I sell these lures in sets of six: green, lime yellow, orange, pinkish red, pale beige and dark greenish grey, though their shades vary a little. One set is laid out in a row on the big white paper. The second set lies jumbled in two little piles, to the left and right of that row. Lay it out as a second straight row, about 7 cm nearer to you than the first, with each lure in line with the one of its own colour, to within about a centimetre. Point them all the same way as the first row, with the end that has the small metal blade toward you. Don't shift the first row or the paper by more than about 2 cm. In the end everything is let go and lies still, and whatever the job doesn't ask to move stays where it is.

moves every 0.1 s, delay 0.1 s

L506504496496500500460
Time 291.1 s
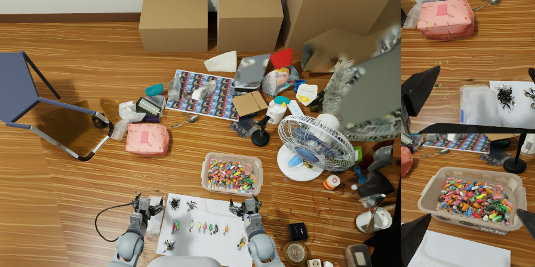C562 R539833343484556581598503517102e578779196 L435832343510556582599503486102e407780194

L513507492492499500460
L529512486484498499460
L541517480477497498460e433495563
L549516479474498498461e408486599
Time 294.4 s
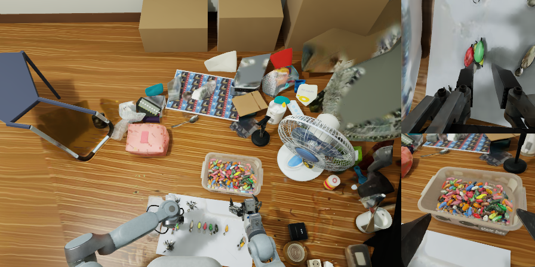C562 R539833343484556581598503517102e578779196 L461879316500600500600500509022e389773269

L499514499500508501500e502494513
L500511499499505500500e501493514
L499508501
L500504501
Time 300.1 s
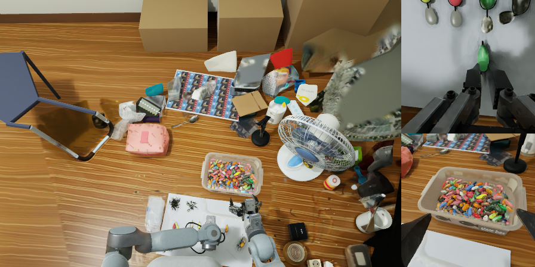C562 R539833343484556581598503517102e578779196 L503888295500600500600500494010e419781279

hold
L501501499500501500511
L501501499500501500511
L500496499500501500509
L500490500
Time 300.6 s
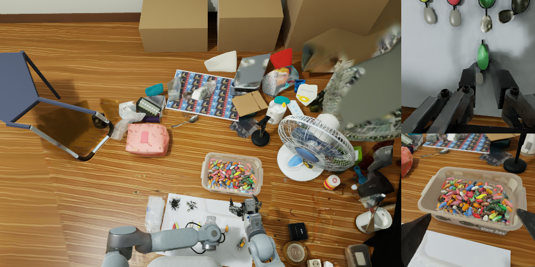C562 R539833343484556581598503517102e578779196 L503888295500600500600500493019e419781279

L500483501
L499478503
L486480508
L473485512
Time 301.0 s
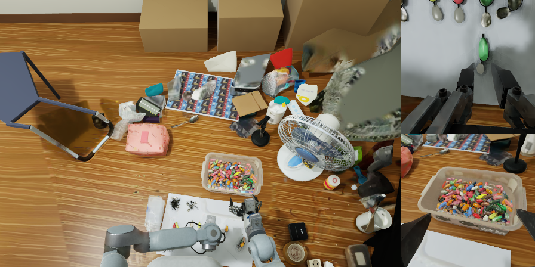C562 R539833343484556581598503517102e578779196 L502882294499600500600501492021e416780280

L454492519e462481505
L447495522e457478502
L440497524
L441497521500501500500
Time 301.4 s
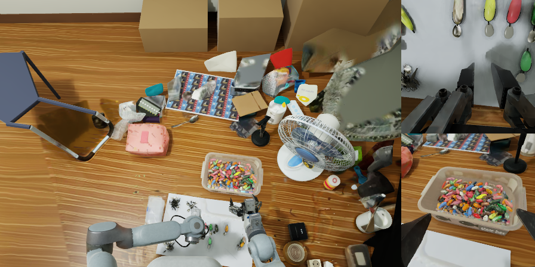C562 R539833343484556581598503517102e578779196 L483880302499600500600501493021e401773281

L443496522
L443497523
L458498519
L471498514
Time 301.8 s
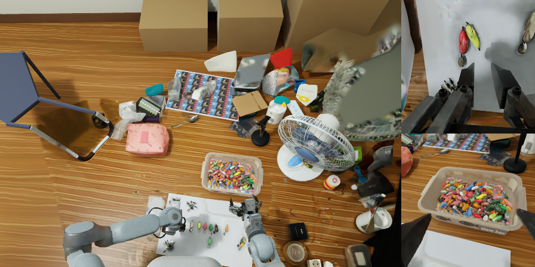C562 R539833343484556581598503517102e578779196 L461880310500600499600500491021e387764279

L488498508
L494498505
L500498503
L500498503
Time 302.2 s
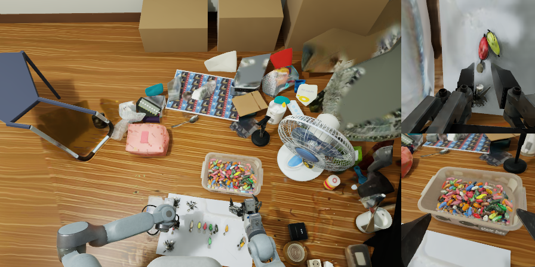C562 R539833343484556581598503517102e578779196 L456880312499600500600501492021e384761278

L500498503
L500498503
hold
hold
hold
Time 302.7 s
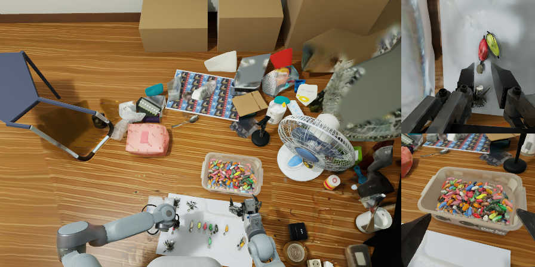C562 R539833343484556581598503517102e578779196 L456879313500600500600500492021e384761278

hold
L500506500
L500511500
L500517498
L500520496
L499519496
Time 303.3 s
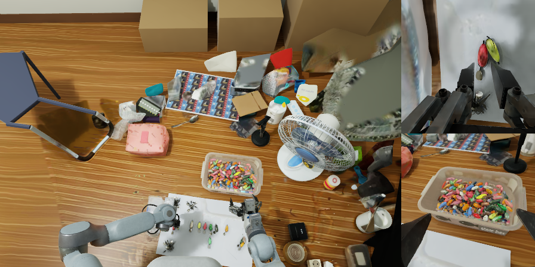C562 R539833343484556581598503517102e578779196 L456883314500600501600500492021e385762278

L498517497e507501507
L499512498e505499508
L498508499
L499504500
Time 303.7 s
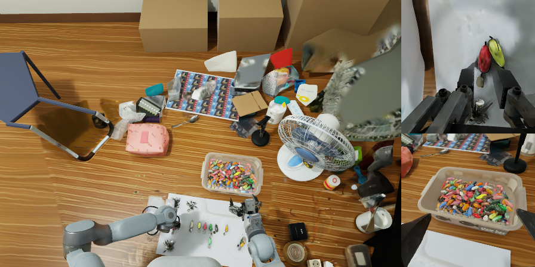C562 R539833343484556581598503517102e578779196 L456888313500600500600500492021e387763280

L500503499
L500502499
L500501498
L500501498
L500501498
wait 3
L501501500500499500487
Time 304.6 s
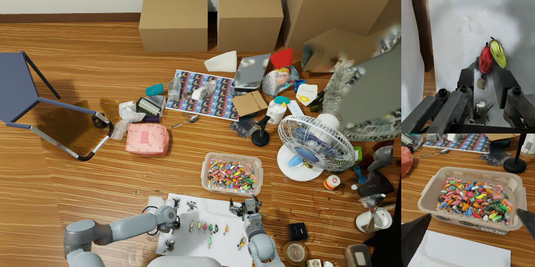C562 R539833343484556581598503517102e578779196 L456889313500600500600500492021e388763280

L503501500500499500487
L502500499500500500491
hold
hold
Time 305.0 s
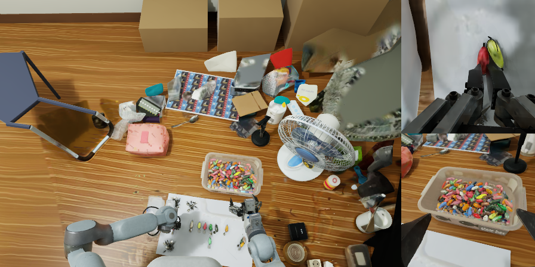C562 R539833343484556581598503517102e578779196 L456889313500600500600500492006e388764280

L499499501
L499494501
L499490500e496491506
L501482502e494488507
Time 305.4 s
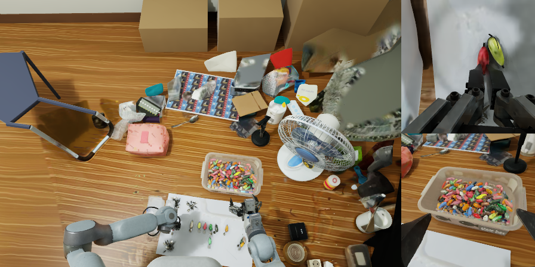C562 R539833343484556581598503517102e578779196 L456888312499600500600501492005e387763280

L500476503
L501478502
L502482502
L502489502
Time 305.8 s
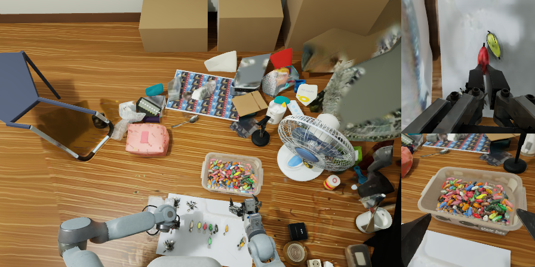C562 R539833343484556581598503517102e578779196 L456881312499600500600501492005e385759281

L501495502
L500499502
L500499502
L500499502
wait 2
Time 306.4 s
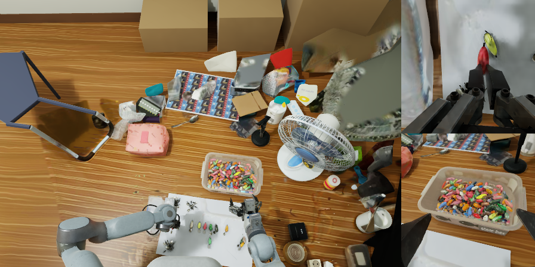C562 R539833343484556581598503517102e578779196 L456879312500600500600500492005e384758282

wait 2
L508500497
L517500494
L536501486500502500500
L549501480
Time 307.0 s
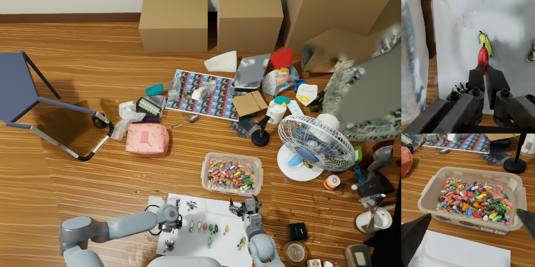C562 R539833343484556581598503517102e578779196 L460879312499600501600502492005e387760282

L557501475499503499500
L554502475499504499500
L552503476499504499500
L550503477e537524498
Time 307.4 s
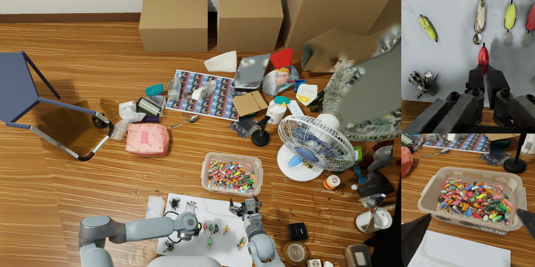C562 R539833343484556581598503517102e578779196 L481878303500600501599501488005e399768285

L538508482500502500500e531520496
L528512487
L510517495
L503520496
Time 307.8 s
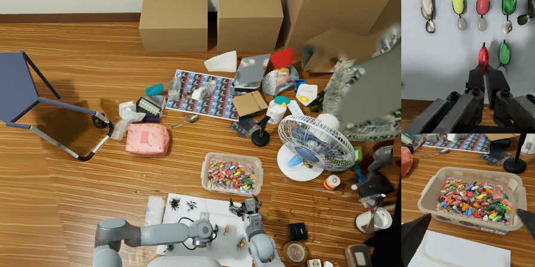C562 R539833343484556581598503517102e578779196 L495881297500600501599500486005e411775284

L498519497
L500515496
L501510497
L500507497
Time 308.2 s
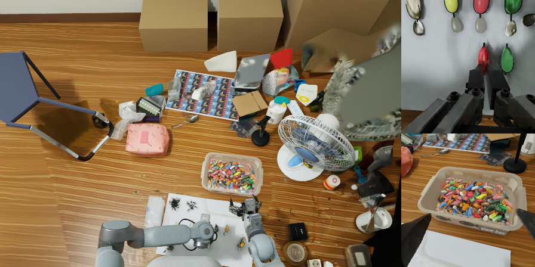C562 R539833343484556581598503517102e578779196 L495888297500600501599500486005e413776284

L501503497
L501501496
L502501497
L502501497
L502501497
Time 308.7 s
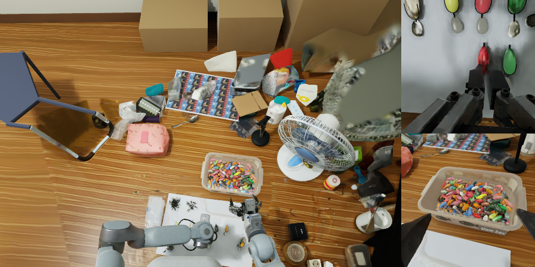C562 R539833343484556581598503517102e578779196 L495889297500600501599501486005e413777283

L501501498
L500500499
hold
hold
L500500499500500500516
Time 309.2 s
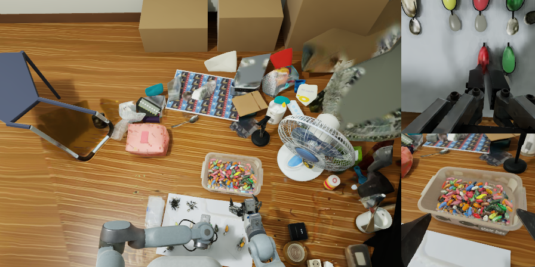C562 R539833343484556581598503517102e578779196 L495889297500600500599501486005e414777283

L500500499500500500516
L500495500500500500511
L500490500
L499482502
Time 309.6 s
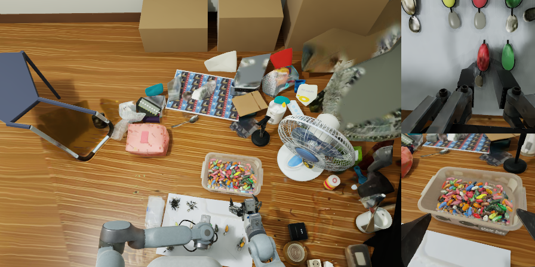C562 R539833343484556581598503517102e578779196 L495888296499600500599501485020e413776283

L499477504
L485479513500492500500
L470484520500485500500
L453491529501480500500
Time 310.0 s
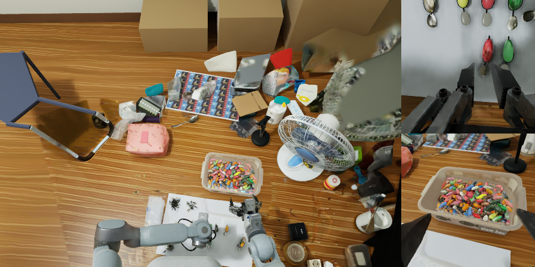C562 R539833343484556581598503517102e578779196 L491881298499600499600501492020e408774283

L448495531501477499500
L445498532501476500500
L445499531500476500500
L458499524500481500500e479495484
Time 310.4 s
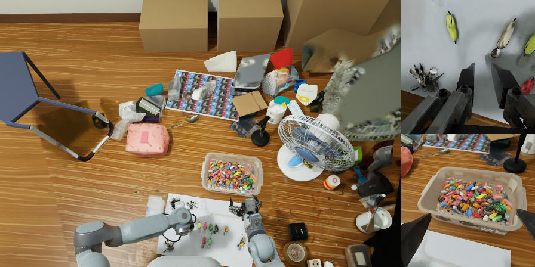C562 R539833343484556581598503517102e578779196 L471879310500600499597501524020e394769279

L466499520501485501500e486498486
L486500508500492500500
L494500504
hold
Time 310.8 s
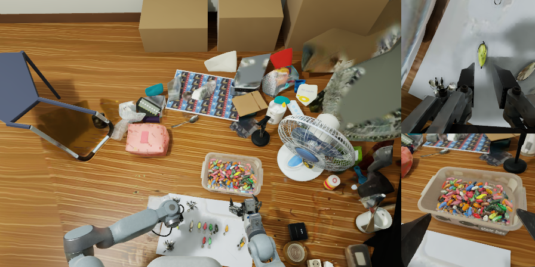C562 R539833343484556581598503517102e578779196 L460879316499600500592501540020e388768275

hold
L500505502
L500511502
L499516500
L498518499500499500500
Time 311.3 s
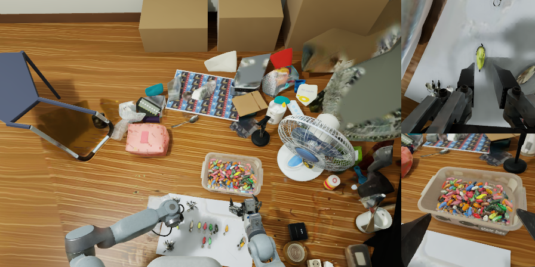C562 R539833343484556581598503517102e578779196 L460882317500600500591500541020e389768275

L498517498
L498514499
L499510499
L499507499
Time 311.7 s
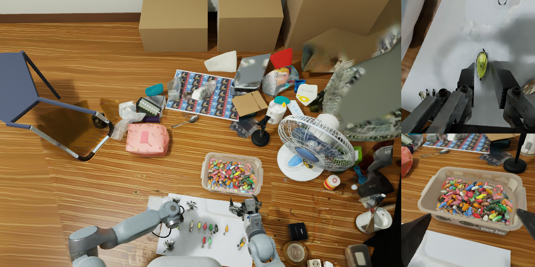C562 R539833343484556581598503517102e578779196 L460888317500600500591500542020e391770275

L500504499
L500502499
hold
hold
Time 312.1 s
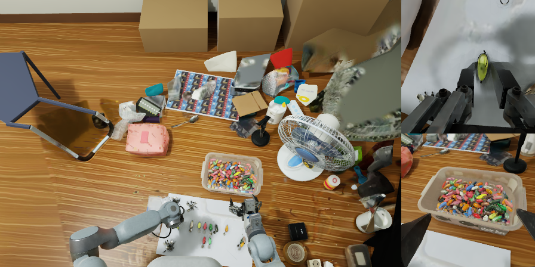C562 R539833343484556581598503517102e578779196 L460889317500600500591500542020e392771275

L500501499500501500487
L500500500500500500487
L499500500500500500492
hold
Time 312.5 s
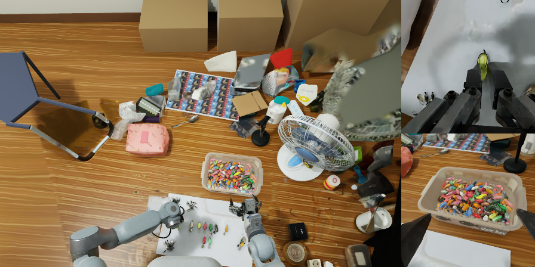C562 R539833343484556581598503517102e578779196 L460889317500600500591500541009e392771275

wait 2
L500498500
L500496500
L500492500
L500490501
L501490503
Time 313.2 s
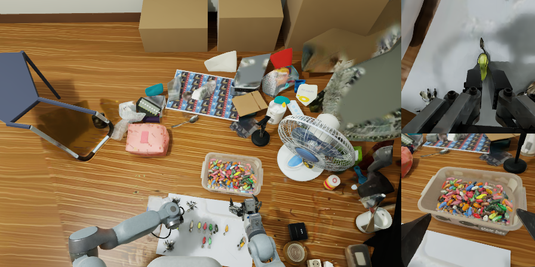C562 R539833343484556581598503517102e578779196 L459888316499600499591501541009e391770275

L501491503
L501494503
L500497503
L500498503
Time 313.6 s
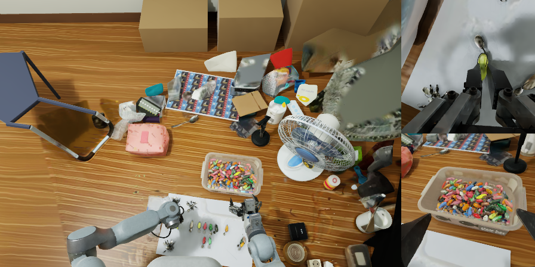C562 R539833343484556581598503517102e578779196 L460885316500600499591501541009e390770275

L500498503
L500498503
L500498503
L500499502
hold
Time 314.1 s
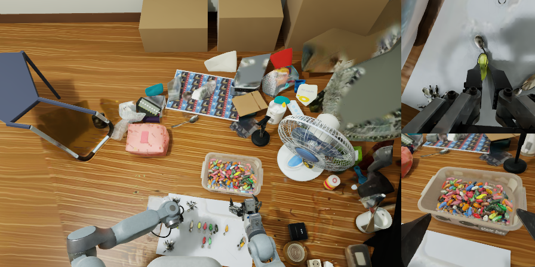C562 R539833343484556581598503517102e578779196 L460885317500600500591500541009e390769275

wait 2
L500496500
L500493500
L501489500
L501487500
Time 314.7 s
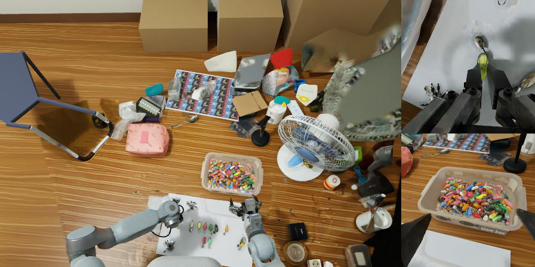C562 R539833343484556581598503517102e578779196 L459883317500600500591501541009e389769275

L502488500500504500500
L503491500500508500500
L505496498500514500500
L505500495500518500500
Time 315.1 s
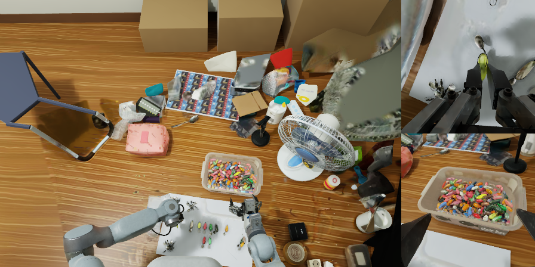C562 R539833343484556581598503517102e578779196 L460879317500600500594500534009e388767276

L507501494500525500500
L509500493500530500500
L512500492500536500500
L513501491500540500500
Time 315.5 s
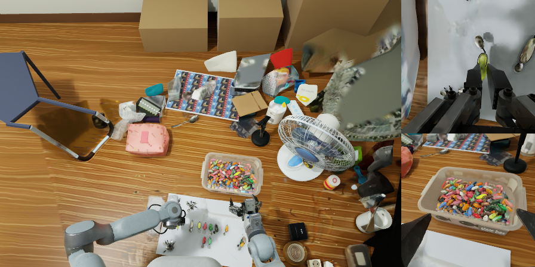C562 R539833343484556581598503517102e578779196 L463879315500600500600500496009e389764280

L513501491500542500500
L513501490499543501500
L512500490499543501500e525452561
L508500494501544501500
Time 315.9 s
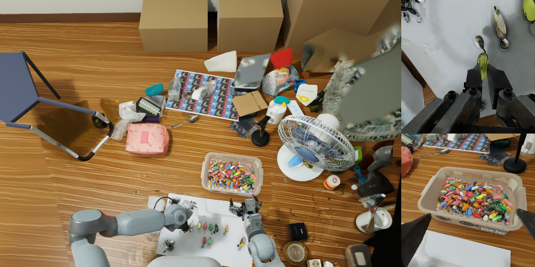C562 R539833343484556581598503517102e578779196 L470879311501600500579499439009e394757291

L502500495501544503500
L504501490500544503500e543461541
L506500493501544502500
L504501492500543502500
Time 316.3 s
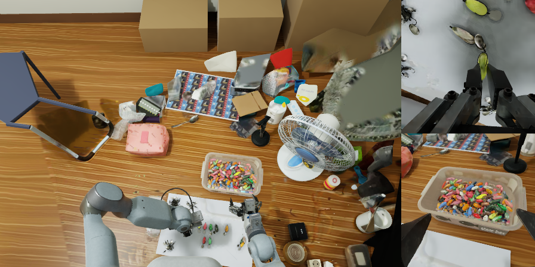C562 R539833343484556581598503517102e578779196 L475879308501600501527500404009e410739311

L506501491500543502500
L507501493500543502500e552473519
L506501492500543502500e549477514
L505501495501543502500
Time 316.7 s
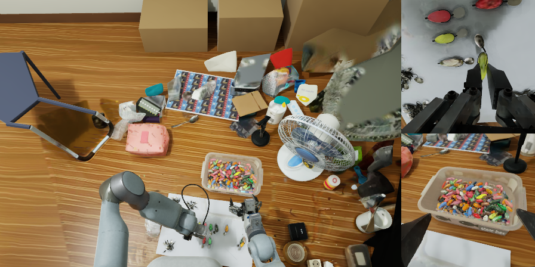C562 R539833343484556581598503517102e578779196 L480879304501600500464501407009e428729318

L505501494500543501500
L507501493500543501500e515499501
L505501494501540502500e500508498
L510501491499537501500
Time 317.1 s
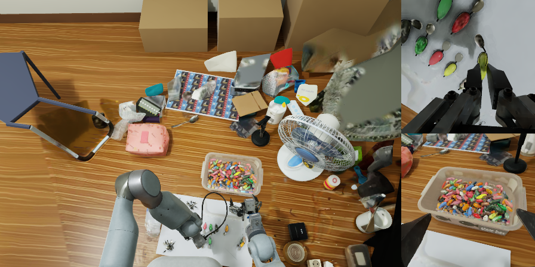C562 R539833343484556581598503517102e578779196 L483879303500600501415501448009e441725320

L511501491499533500500
L510501494500529500500e498509498
L507501494500522500500e495509498
L506501495499517500500
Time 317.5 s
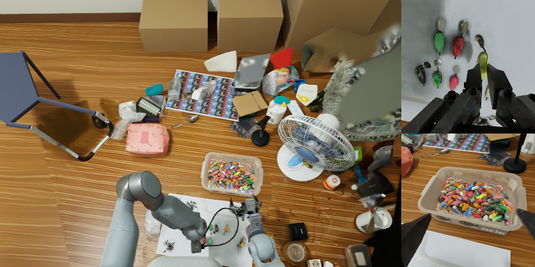C562 R539833343484556581598503517102e578779196 L487879300500600501400500493009e441728319

L503506496499512500500
L502511499501507500500e493518495
L498517500501503501500e486526493
L500520497
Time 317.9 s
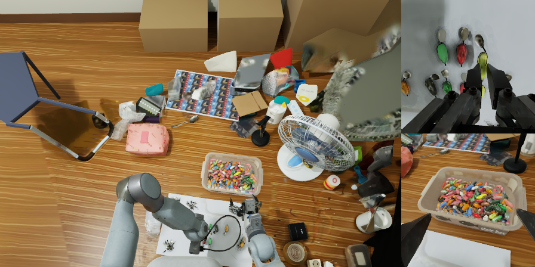C562 R539833343484556581598503517102e578779196 L488881299500600501400500509009e440732318

L501518499
L500515500e487522491
L499510500e481522491
L500507498
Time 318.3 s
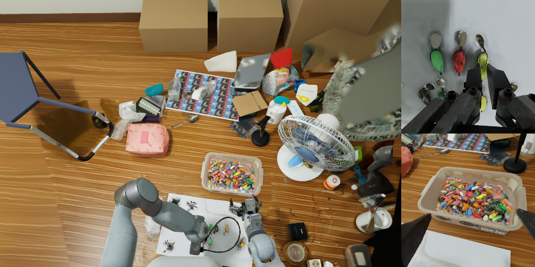C562 R539833343484556581598503517102e578779196 L488887299500600501400500509009e436740316

L502503499
Le495505498
Le495504498
hold
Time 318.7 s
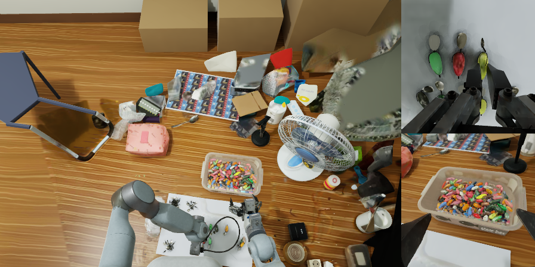C562 R539833343484556581598503517102e578779196 L488888299500600501400500509009e433743314

hold
hold
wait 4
L500500500500500500512
L500500500500500500512
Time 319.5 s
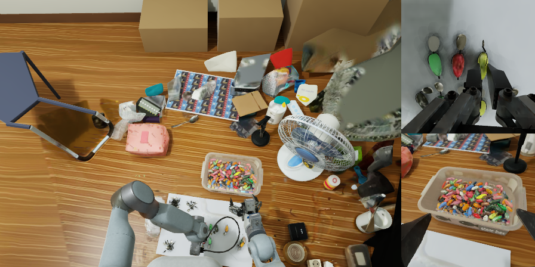C562 R539833343484556581598503517102e578779196 L488889298500600501400500509010e432744314

L500489500500500500509e482503496
L500478500e475499497
Re508498503 L503463498
Re509497504 L505451498
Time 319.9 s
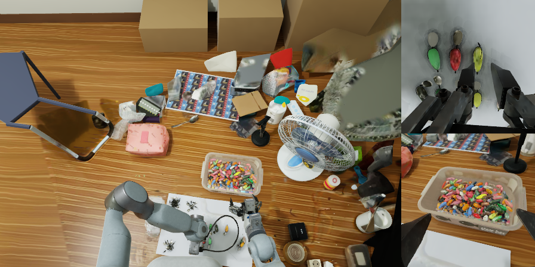C562 R539833343484556581599503517102e578779196 L487883298499600501400499508020e426743313

L494453504500498499540e468477501
L484461505500496499540e461482496
R499503493496500500460 L467471507499493499540
R499507486492501499460 L459475511500491499540
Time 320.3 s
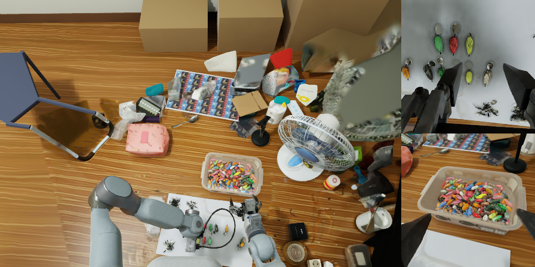C562 R539834343484557581598503517098e581779197 L481867300500600500400500504056e413734313

R499513471483502498460e506498503 L449478514500489500539
R498520458476503498460e538488523 L447478512500489500526
R496519455474502496460 L445478513500490500511e447475471
R497521453473501494472 L445478512500490499500e448477466
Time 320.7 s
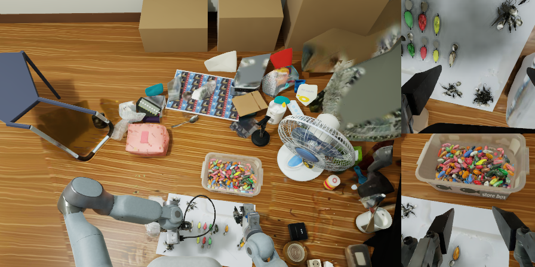C562 R538841329488577562599507510042e588776203 L461858307500600500401500489100e393724307

R497523448471501494487e548478573 L447477513500489499500
R498525446470502493500e528486566 L447477515501489500500
R501524450471502493500e509497554 L451479514501489500500
R501522456474502493500 L454481512500490500500
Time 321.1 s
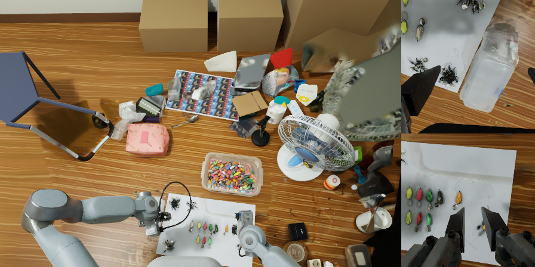C562 R535851307494597525600506503022e605770226 L438849313500600500403500474101e375714294

R504517470482502494500 L468486508500494500500
R501512480488501497500e500498524 L480492507501496500500e487497481
R504506490494501497500e506493519 L491496502e493501489
R507502498499500497500 L498499501
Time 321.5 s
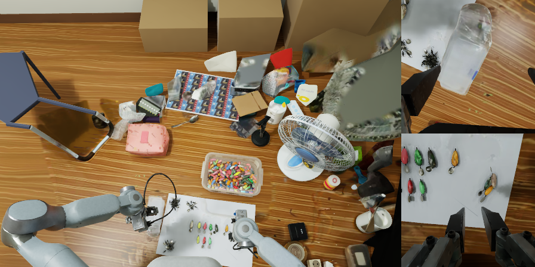C562 R534857296498600501600502500022e604772237 L427845316500600501406500466101e367710285

R504501498
R505501498
R504501498
R504501498
